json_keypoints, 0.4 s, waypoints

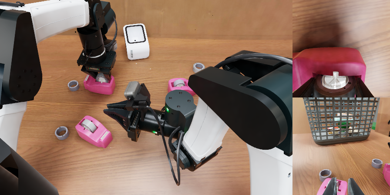R 278 68 119, 27 96 -1, 96 -27 -1, 12. L 456 124 56, 8 -1 -100, -16 -99 0, 41. Camera -22 -31 545, 63 1 -78, 2 -100 0
{"right": {"points": [245.8, -47.3, 120.5, 262.6, 72.6, 119.6, 293.7, 63.9, 119.2]}, "left": {"points": [446.8, 124.9, 176.0, 451.4, 93.5, 56.3, 461.2, 154.0, 56.5]}}

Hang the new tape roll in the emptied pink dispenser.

{"right": {"points": [245.5, -47.1, 120.5, 262.6, 72.8, 119.5, 293.4, 64.1, 119.0]}, "left": {"points": [446.9, 125.0, 175.3, 450.2, 87.6, 55.5, 462.1, 160.1, 55.7]}}
